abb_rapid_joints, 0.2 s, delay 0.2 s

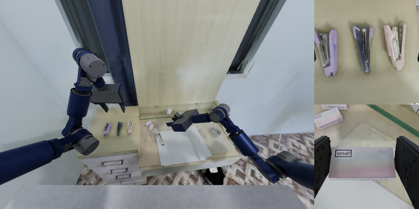R joints -59 71 59 -104 40 74 -6, 569 -94 106, 49 51 -71, 72 -70 -1, 51. L joints -141 -105 121 -101 -12 139 -42, 534 225 252, 24 -1 -97, -2 -100 0, 86. Torso joints 406. Base. Camera 117 0 657, 75 0 -66, 0 -100 0
T_ROB_R: MoveAbsJ [-59.4,70.9,58.7,-103.7,40.3,73.6,-6.1], vmax, fine, tool0;
T_ROB_R: g_MoveTo 51.1;
T_ROB_L: MoveAbsJ [-140.5,-105.1,121.2,-101.4,-12.2,139.3,-41.6], vmax, fine, tool0;
T_ROB_L: g_MoveTo 86.0;
Set_torso [406.4];
Set_base [0.0,0.0,0.0];

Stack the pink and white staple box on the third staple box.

T_ROB_R: MoveAbsJ [-46.2,68.8,61.7,-80.8,66.7,77.9,-40.8], vmax, fine, tool0;
T_ROB_R: g_MoveTo 38.3;
Set_base [0.0,0.0,-0.1];
